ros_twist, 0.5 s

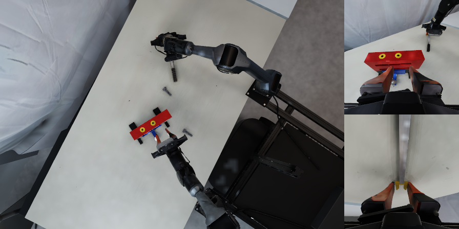R 513 -310 19, 26 -33 -91, 80 60 1, 28. L 328 111 139, 71 -45 -55, -56 -82 -5, 38. Camera 297 66 1469, 2 -4 -100, -90 -44 0

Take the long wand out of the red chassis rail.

right_twist: {linear: {x: 0.000, y: 0.000, z: 0.000}, angular: {x: 0.00, y: 0.00, z: 0.00}}
right_gripper: {position: 0.000}
left_twist: {linear: {x: 0.053, y: -0.155, z: 0.041}, angular: {x: 0.15, y: 0.42, z: 0.13}}
left_gripper: {position: 0.038}
